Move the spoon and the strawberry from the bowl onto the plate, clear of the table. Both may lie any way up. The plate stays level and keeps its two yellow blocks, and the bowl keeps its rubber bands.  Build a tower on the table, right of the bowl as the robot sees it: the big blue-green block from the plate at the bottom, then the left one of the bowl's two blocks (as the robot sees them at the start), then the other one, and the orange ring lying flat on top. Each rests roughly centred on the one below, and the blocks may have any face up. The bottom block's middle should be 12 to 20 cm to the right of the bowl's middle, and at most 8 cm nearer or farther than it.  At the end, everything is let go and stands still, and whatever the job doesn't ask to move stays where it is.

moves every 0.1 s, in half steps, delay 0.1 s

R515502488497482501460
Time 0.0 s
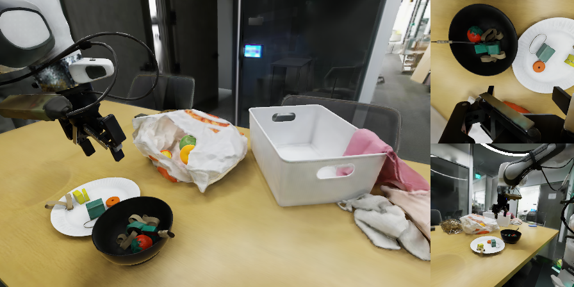C529 R438572361514599509408509539089e408478241

R529506476496466501460
R553510457493438502462
R569512441490418503473
R579512430490404503483
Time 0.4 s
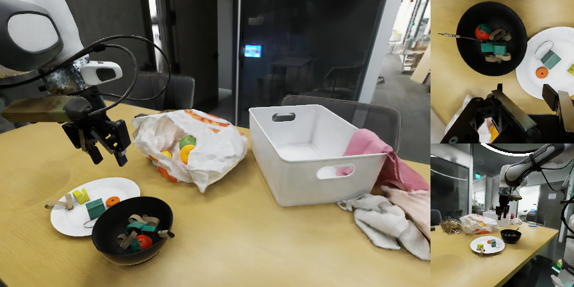C529 R442573358511599508403509522060e409478240

R581510424492396504494
R580510422493394502500
R576510420493392502500
R573510422493392502500
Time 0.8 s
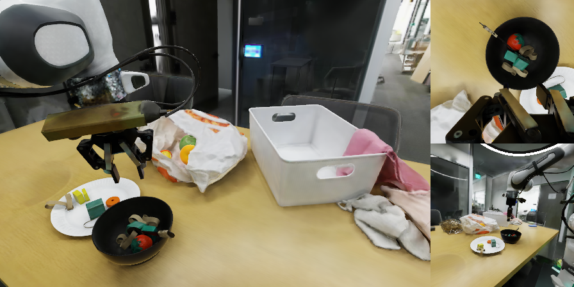C529 R456576348505600506404507473048e413478236

R573510422490392503500
R568508426490400503500
R561506432490408503500
R543502447493426502500
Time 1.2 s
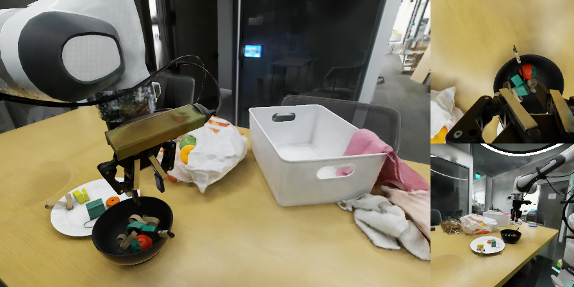C529 R468579338501600503429503429048e417479232

R531498460495444502500
R515492475497464501500
R505490485498478499500
R499488491500488500500
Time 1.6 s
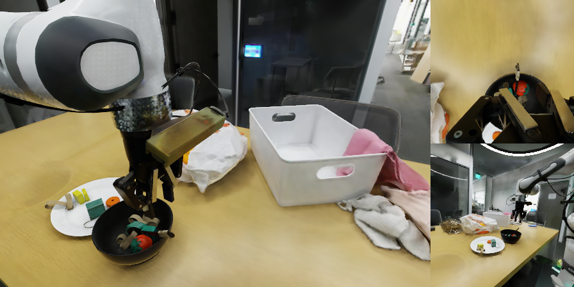C529 R473580333500600500450500414048e420480230

R498488493500492500500
R498488493
R501488492
R500488494
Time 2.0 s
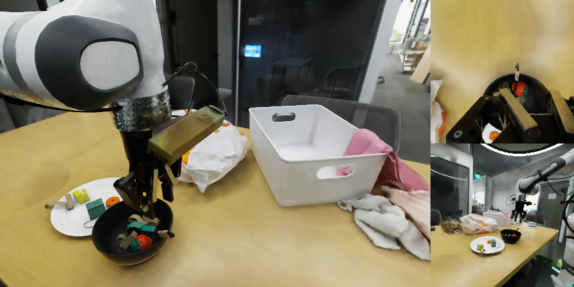C529 R473580333500600500452500412048e420480230

R501490496
R501494498
hold
hold
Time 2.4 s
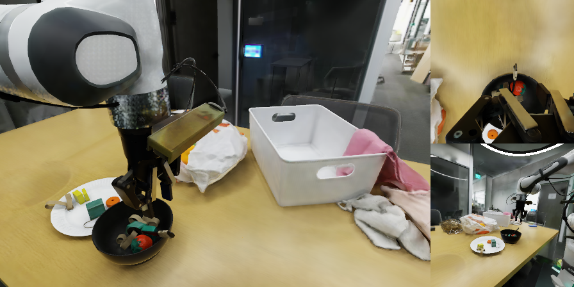C529 R473579332500600500454500411048e420480228

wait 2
R508534501498498499492
R515564499498494499492
R515592501498494499494
R513608505
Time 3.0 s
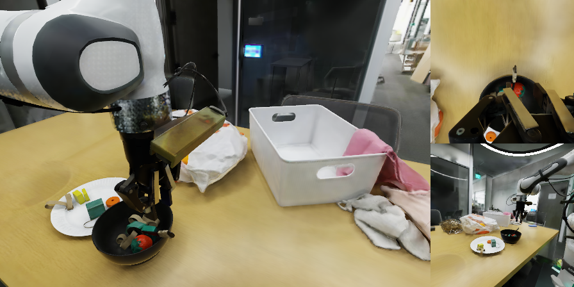C529 R474582331499600500455499411040e420480229

R508594507
R506576508
R506552508
R506536508
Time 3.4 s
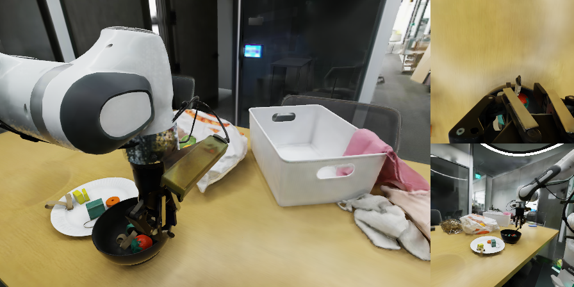C529 R474594331499600498456498410040e422479236

R504524508
R504516508
R502514507
R502512505
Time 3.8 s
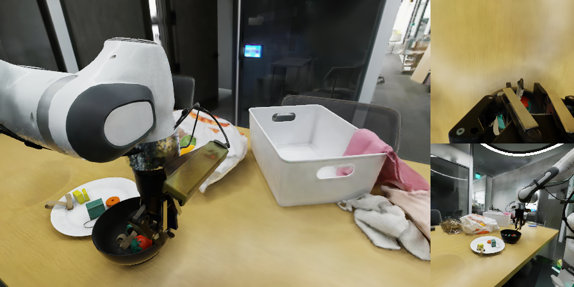C529 R475596331499600498456498410040e423478238

R502512505
R502512505
R502510505
R501508503
R502504501
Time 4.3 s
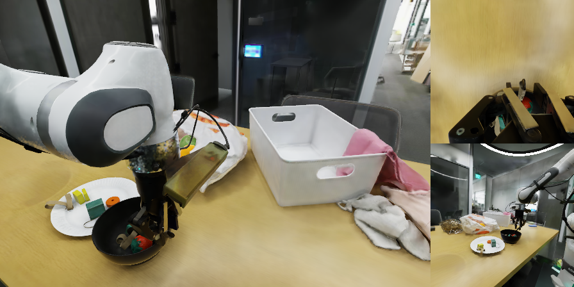C529 R475597332500600499456499410040e423478238

hold
hold
hold
hold
R502498501502500501460
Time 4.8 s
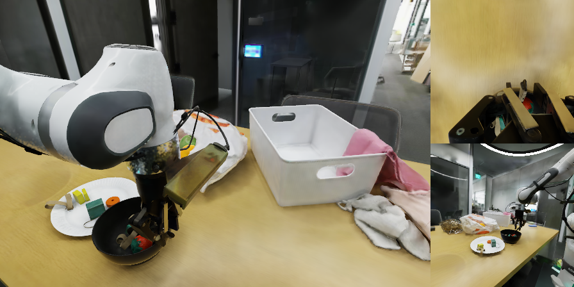C529 R475598332500600499456500410040e423478238

R502498501502500501460
R500498500500500500463
R498500499500500500474
R498500499500500500484
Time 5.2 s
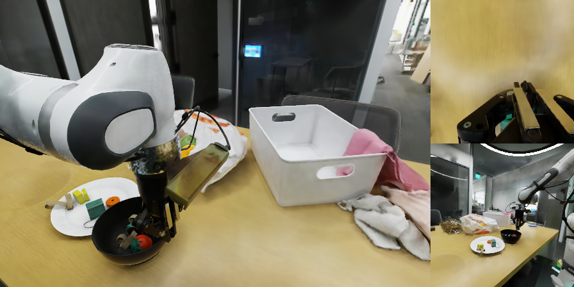C529 R475598332500600500456500410011e423478238

R498500499500500500495
R498500499500500500495
R498500499500500500495
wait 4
R497484501506500513495
R496470501512500525495
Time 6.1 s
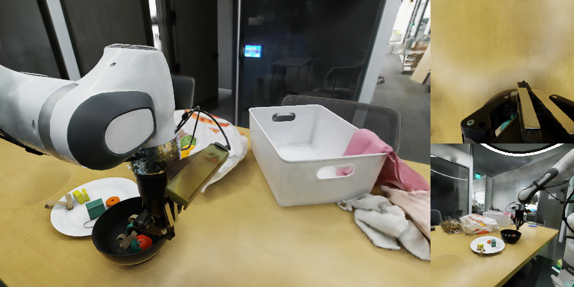C529 R475598332500600500456500410006e423478238

R500456500517502537495
R505442498521500543495
R505438498523500550495
R504438499526498553495
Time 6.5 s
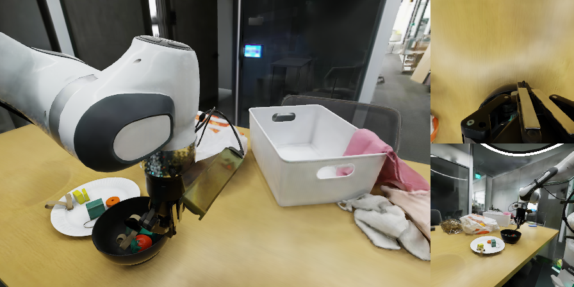C529 R476594331485598508455501411006e425479235

R474450514522522541495
R445464530514546528495
R402478547507570515495
R373490556504590508495
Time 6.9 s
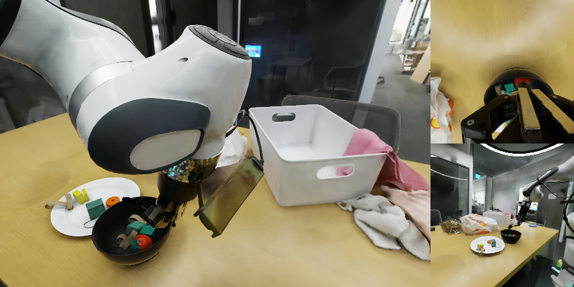C529 R475588333469593522444501417006e426480231

R357496554502602505495
R354500549503608503495
R357500546505610504495
R362502544505612504495
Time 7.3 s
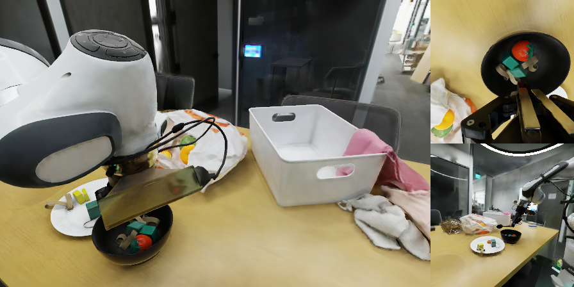C529 R455588343482592534413501451006e417482224

R367504543505612504495
R371504544503612503495
R374510546503610503495e383512527
R375514550503608503495e377512544
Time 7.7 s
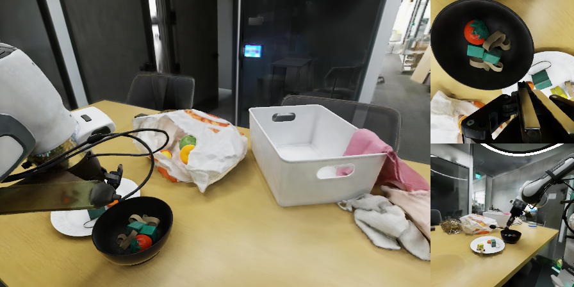C529 R436589349501592540400501500006e404484222

R372526553503594503495e393510560
R367534560503580503495e410506573
R368544565502566505495
R372552566502556507495
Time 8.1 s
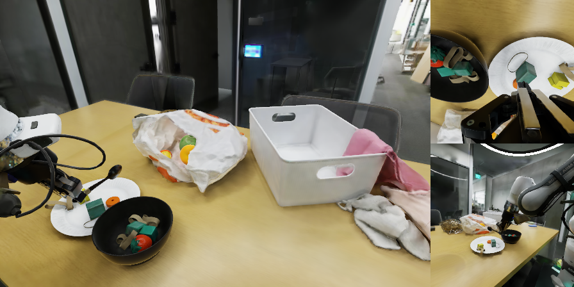C529 R418593355520591537409503542006e388486228

R400564557499540508495
R424572548499528508495
R450570536499516508495
R466566526499510508495
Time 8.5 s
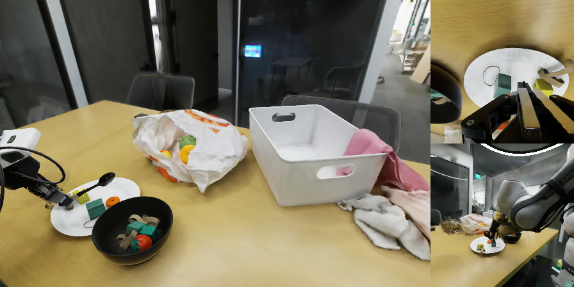C529 R406603360528590533419503559006e380486239

R472550520499506508495
R473536518501504509495
R473518516501502509495
R473506516502502507495
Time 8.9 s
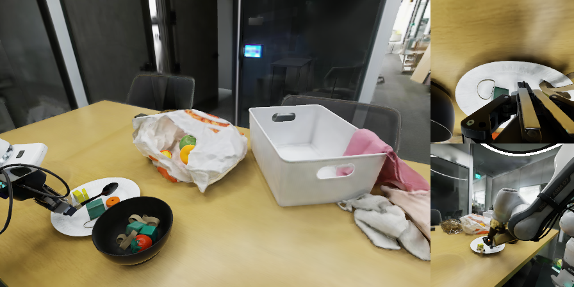C529 R405611362527591532421503561006e380485248

R474500514502502507495
R476498513
R476498513
R476498513
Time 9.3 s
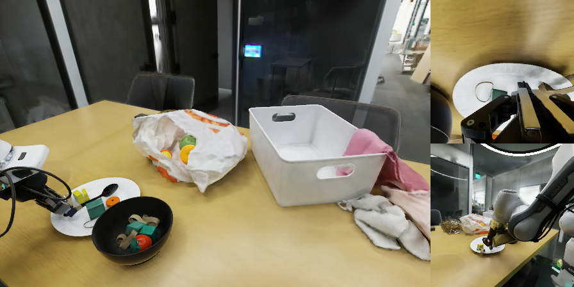C529 R405612362526591532421502561006e380485250

R480498510
R487498508
R492500504
hold
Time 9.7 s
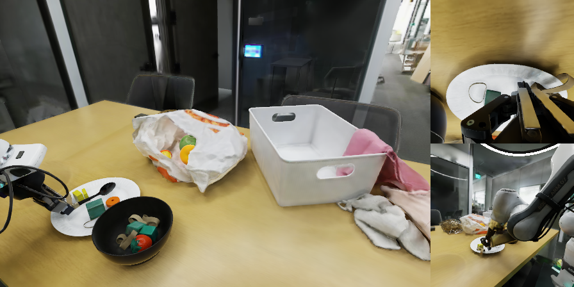C529 R402611363525591533421499561006e381484251

hold
hold
hold
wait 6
R503498499499500497520
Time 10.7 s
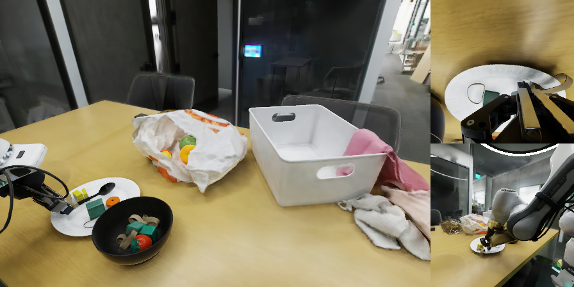C529 R402611364524591533421499561006e382484251

R503498499499500497520
R503498499499500497519
R504498499499500497509
R504498499
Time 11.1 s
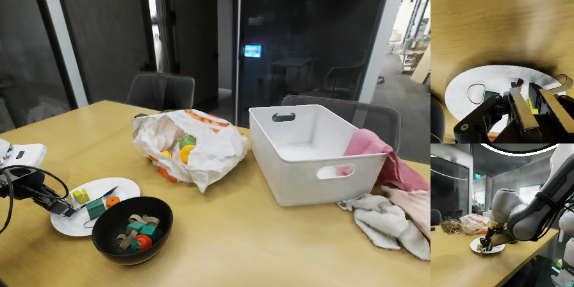C529 R402612363524591532421499561025e382484251

R502498501
hold
hold
hold
